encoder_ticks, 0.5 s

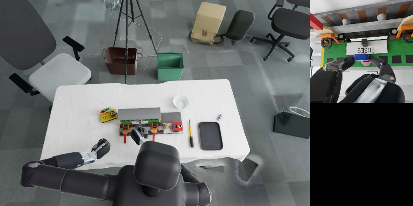R joints -40 3 46 -92 133 -36 44, 354 95 110, 84 -5 -54, 7 100 2, 27, tips 17 17 127, 21 74 147, 6 39 86, -11 34 83, -29 33 81. L joints -14 90 -58 -127 -105 20 -16, 248 308 131, 79 23 -57, 29 -96 0, 27, tips -35 9 128, -33 69 144, -11 34 85, 6 36 82, 22 39 80. Camera -10 -12 1197, 46 2 -89, 7 -100 2
1595,2079,2570,998,3561,1644,2544,27,17,17,127,21,74,147,6,39,86,-11,34,83,-29,33,81,1888,3075,1393,597,854,2278,1866,27,-35,9,128,-33,69,144,-11,34,85,6,36,82,22,39,80

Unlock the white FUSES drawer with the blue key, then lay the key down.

1574,2081,2557,1025,3559,1649,2525,0,17,17,127,21,73,147,6,39,86,-11,34,83,-29,33,81,1888,3075,1393,597,854,2278,1866,34,-35,10,128,-33,69,144,-11,34,85,6,36,82,22,39,80
